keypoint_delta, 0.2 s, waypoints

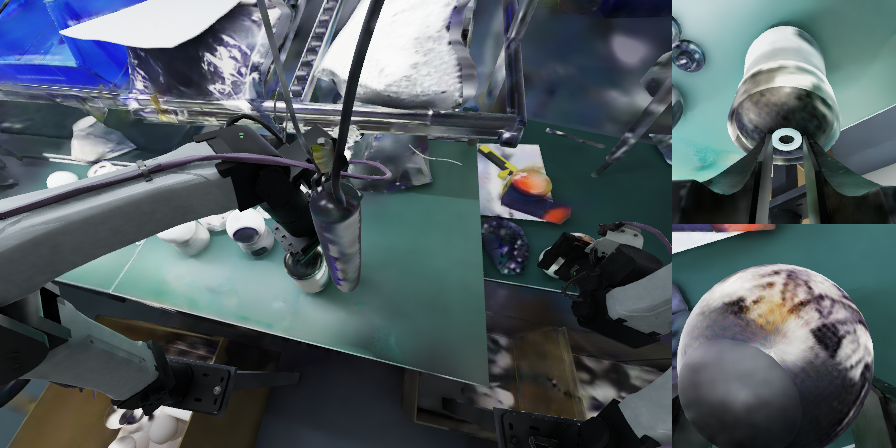R 504 650 247, 43 49 76, 87 1 -49, 79. L -110 442 203, 12 99 11, 64 0 -77, 21. Camera 695, -9 86 51, 99 11 0

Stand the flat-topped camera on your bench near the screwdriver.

R500500500536500480464500520 L499501500509500489492500509
